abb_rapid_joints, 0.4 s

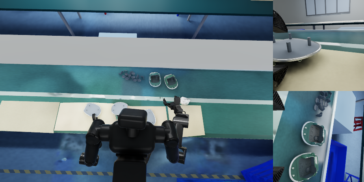R joints 31 -14 -23 -129 -8 39 30, 379 -343 226, 79 21 -58, 25 -97 0, 105. L joints 41 14 4 -80 -60 6 36, 197 434 55, 89 33 -32, -30 -10 -95, 68. Camera -33 -22 1506, 34 1 -94, 3 -100 0
T_ROB_R: MoveAbsJ [31.2,-13.6,-23.1,-129.4,-8.0,39.4,29.8], vmax, fine, tool0;
T_ROB_R: g_MoveTo 105.2;
T_ROB_L: MoveAbsJ [40.7,14.3,3.8,-79.6,-60.5,6.3,36.2], vmax, fine, tool0;
T_ROB_L: g_MoveTo 68.0;

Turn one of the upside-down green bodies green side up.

T_ROB_L: MoveAbsJ [35.8,16.0,3.1,-77.3,-59.8,6.4,33.4], vmax, fine, tool0;
T_ROB_L: g_MoveTo 69.0;
